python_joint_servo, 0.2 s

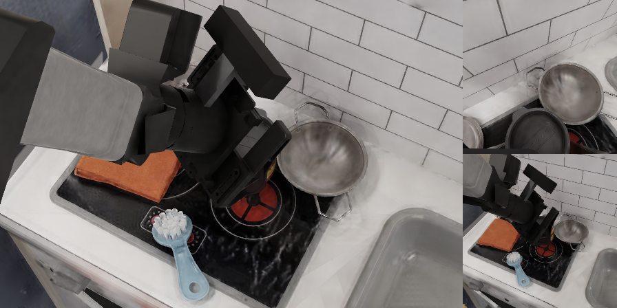R joints 9 117 56 9 29 29, 427 1 27, 60 -40 -69, -52 -85 4, 74. Camera 95 -175 676, 45 25 -86, 48 -88 0
arm.servo_j([0.152, 2.037, 0.972, 0.153, 0.505, 0.507])
arm.gripper.move(0.074)

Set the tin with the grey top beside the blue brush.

arm.servo_j([0.142, 2.039, 0.996, 0.168, 0.476, 0.482])
